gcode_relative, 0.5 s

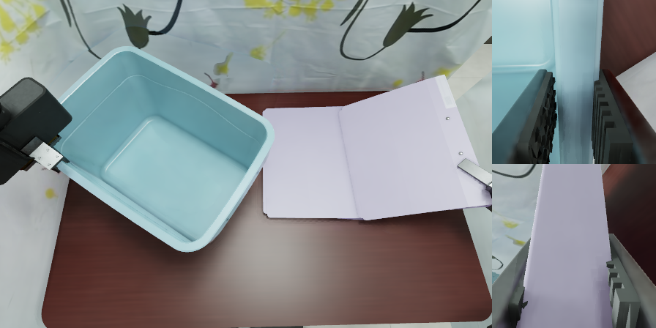R 492 -467 142, 81 53 -26, 1 -45 -90, 19. L 482 340 227, 0 1 -100, -82 57 0, 14. Camera 274 17 693, 39 -3 -92, -2 -100 2

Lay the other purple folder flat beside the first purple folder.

T1 G91 G1 X2.8 Y-11.5 Z-25.6 A0.1 B1.7 C0.0 S0.0
T2 G91 G1 X-0.1 Y-0.1 Z0.0 A0.0 B0.0 C0.0 S0.0
